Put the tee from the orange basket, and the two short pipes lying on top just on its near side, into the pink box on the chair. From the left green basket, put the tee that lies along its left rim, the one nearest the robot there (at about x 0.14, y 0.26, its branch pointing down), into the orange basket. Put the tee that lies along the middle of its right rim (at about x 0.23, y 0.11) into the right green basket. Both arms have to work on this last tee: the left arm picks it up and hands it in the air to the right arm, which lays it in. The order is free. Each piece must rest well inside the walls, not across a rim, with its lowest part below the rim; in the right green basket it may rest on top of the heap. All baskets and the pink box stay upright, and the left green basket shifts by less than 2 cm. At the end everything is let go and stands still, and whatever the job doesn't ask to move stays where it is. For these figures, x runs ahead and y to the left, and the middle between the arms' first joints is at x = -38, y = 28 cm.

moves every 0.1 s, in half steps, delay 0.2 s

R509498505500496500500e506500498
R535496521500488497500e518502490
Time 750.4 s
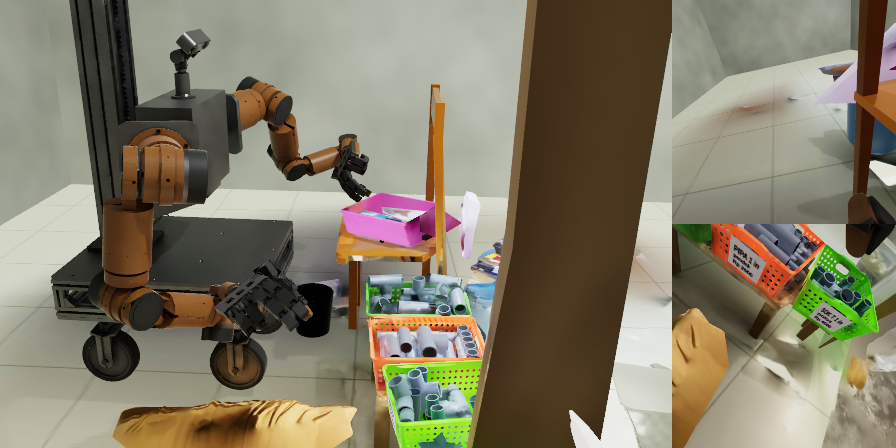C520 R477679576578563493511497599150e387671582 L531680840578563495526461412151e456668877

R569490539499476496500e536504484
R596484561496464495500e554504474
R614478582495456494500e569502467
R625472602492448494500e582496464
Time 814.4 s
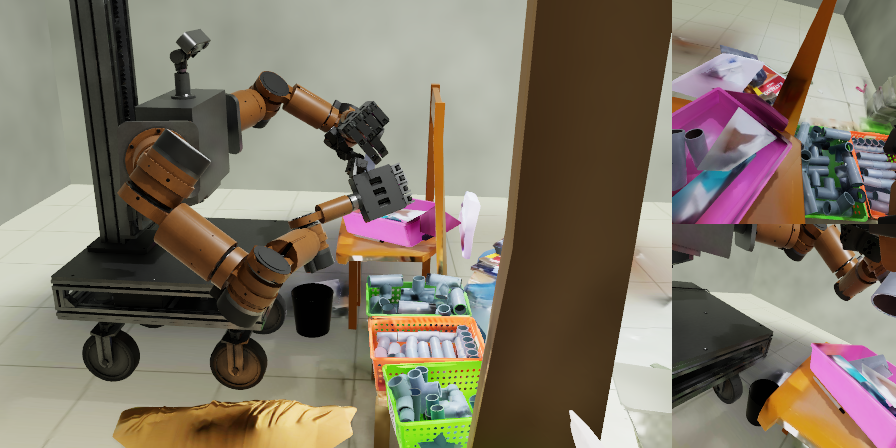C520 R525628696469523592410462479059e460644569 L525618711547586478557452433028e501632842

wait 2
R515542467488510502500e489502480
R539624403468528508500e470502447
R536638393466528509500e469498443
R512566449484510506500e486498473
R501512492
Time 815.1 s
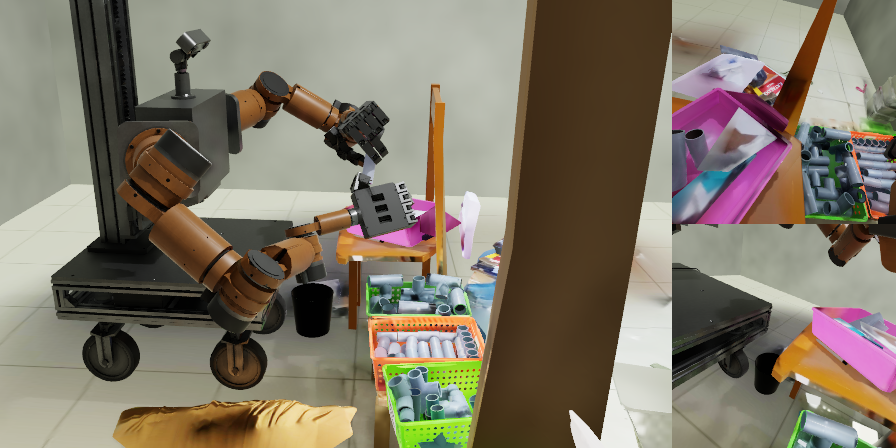C520 R531648680482539590410457500059e457644564 L526618711547586478557452433028e501632843

hold
hold
hold
R505522503494504499500e502508512
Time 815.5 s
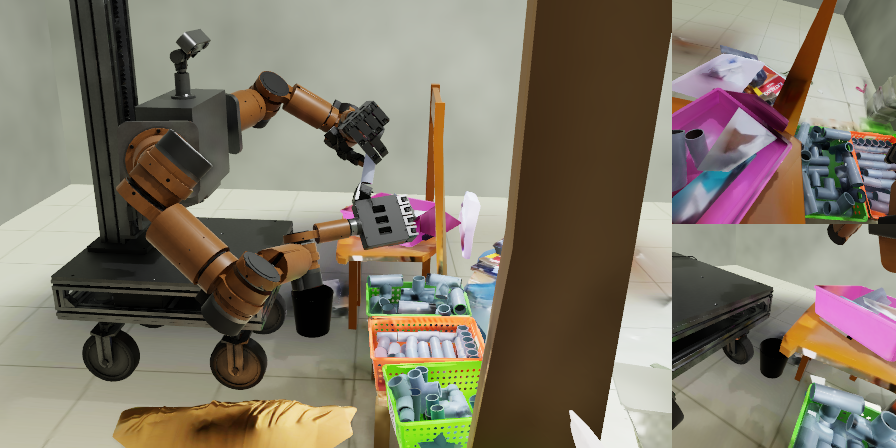C520 R531649679482540590410456501059e455645563 L526618711547586478557452433028e501632843

R520580512478510502500e503522539
R526640522461516503500e503536567
R517668524449518503500e499542587
R503664523447516505500e494540590
R493630516456512503500e489532579
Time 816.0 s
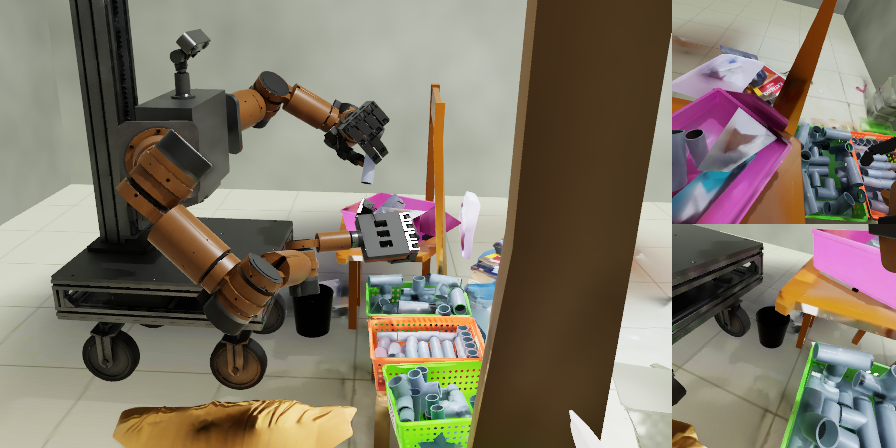C520 R536677682491565576412459525059e455650574 L526618711547586478557452433028e501632843

R490578510470506501500e491518549
R494526505490500500500e497506518
R498502501
hold
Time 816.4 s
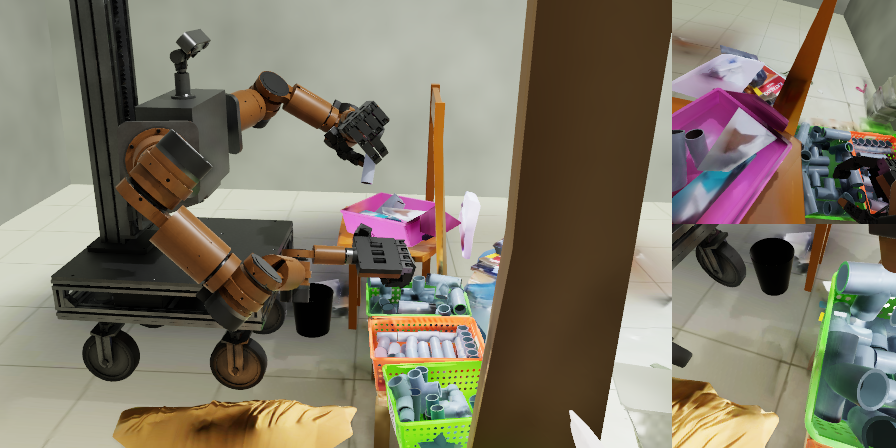C520 R535695684494580559414465538059e454655586 L526618711547586478557452433028e501631843

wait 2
L507508505504500502500e503494503
L529532520515498503500e508486509
L553554539525500503500e510480515
L567564559532502505500e512474521
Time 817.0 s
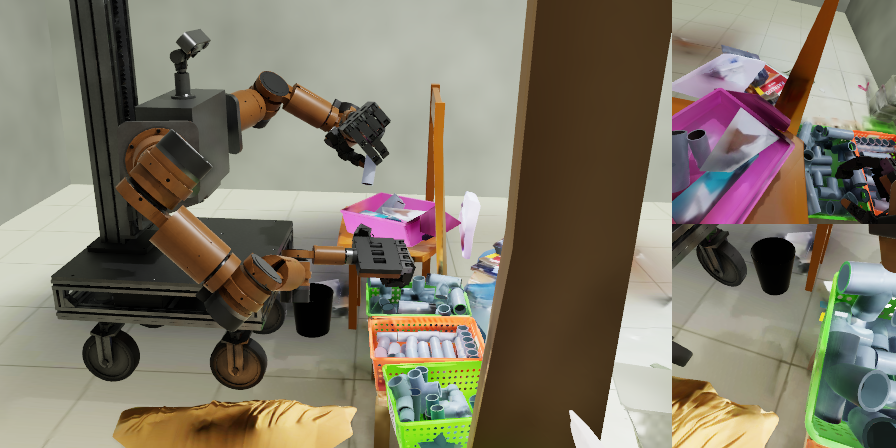C520 R535695684494580559414465538059e454655586 L528622713545588484558457431028e502630844

L566564575535502508500e512470524
L560550583530504509500e510468525
L546534578525506508500e509472524
L534520563518506506500e507478518
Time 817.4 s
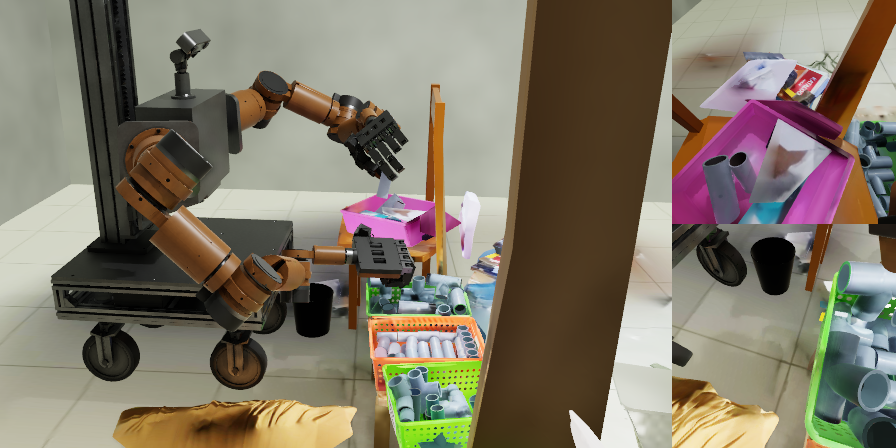C520 R535695684494580559414465538059e454655586 L542636728541591505557479421028e504624848

L519510539509504505500e505486512
L506502513e501496504
hold
hold
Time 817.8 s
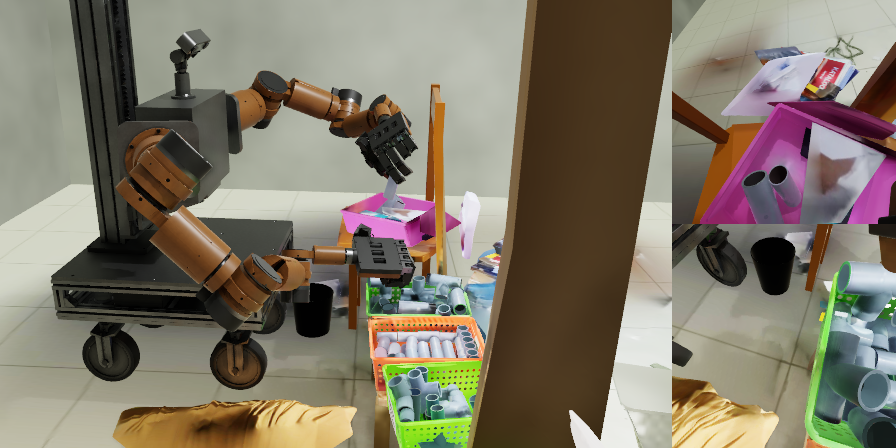C520 R535695684494580559414465538059e454655586 L547639738538592512555488417028e506621851

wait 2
L513510515504498499500e501496504
L541530559517498499500e504484515
L567546610530498502500e506470523
L574548644535498505500e507460528
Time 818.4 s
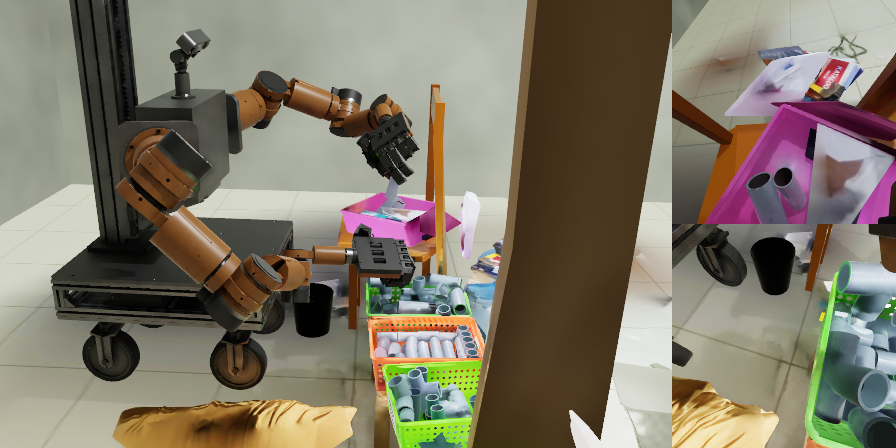C520 R535695684494580559414465538059e454655586 L551642744539590518555493417028e506618853

L563538653532500507500e504458527
L544522632525500508500e502466524
L523508582514498507500e501478514
L508500529e501490504
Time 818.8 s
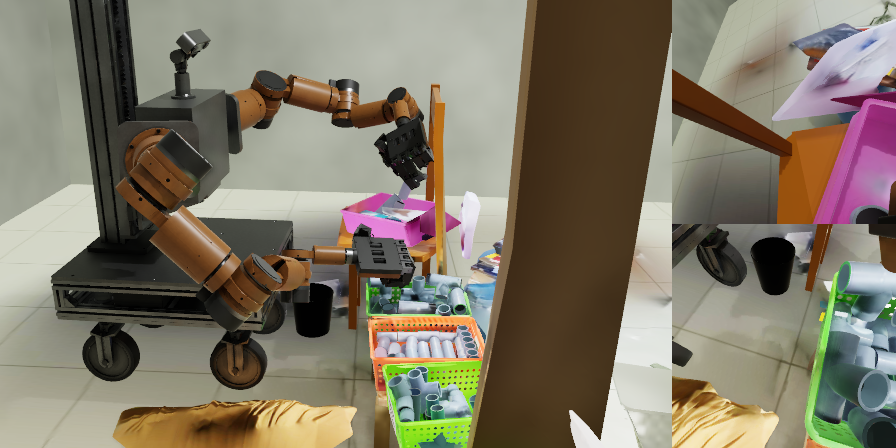C520 R535695684494580559414465538059e454655586 L564651775534585539555516418028e507612858

L501500504
hold
hold
hold
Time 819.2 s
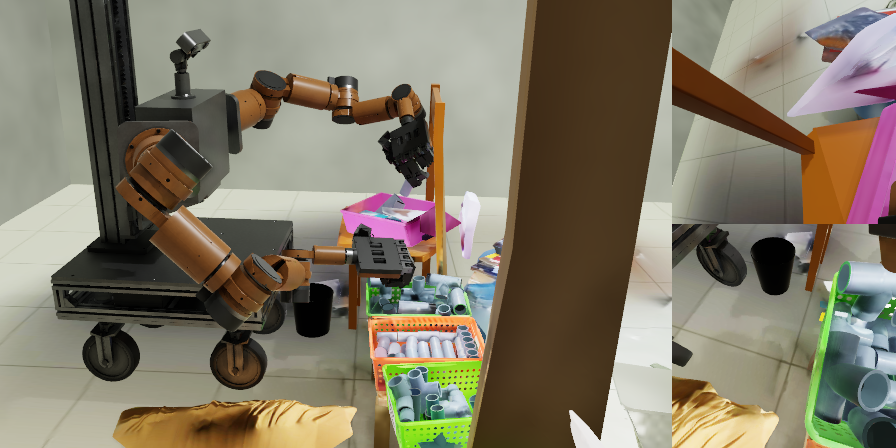C520 R535695684494580559414465538059e454655586 L565651779533585541555518419028e507610860

R500500500500500500540 L500512500
R500500500500500500540 L501524502502502499500
R500500500500500500531 L501528502
R500500500500500500520 L500526500
R500500500500500500506 L498526501
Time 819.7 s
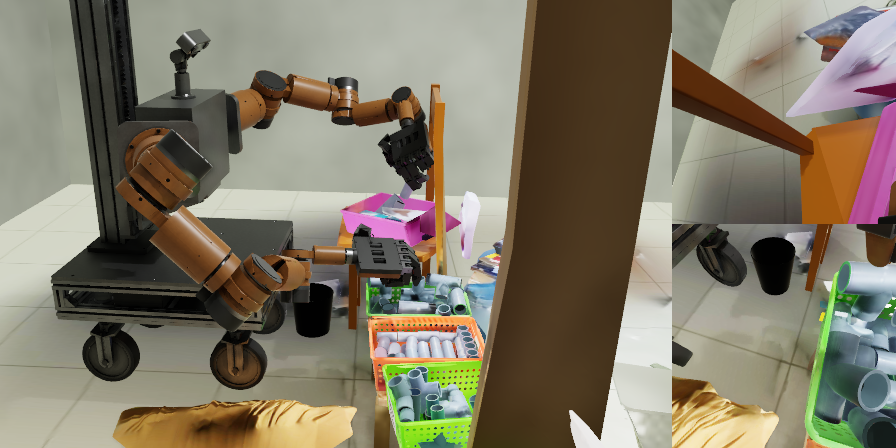C520 R535695684494580559414465538113e454655586 L565655779534585541555518418028e506612860

L498528501e496528498
L500528500e496528495
L499528498502500499500
L500528500
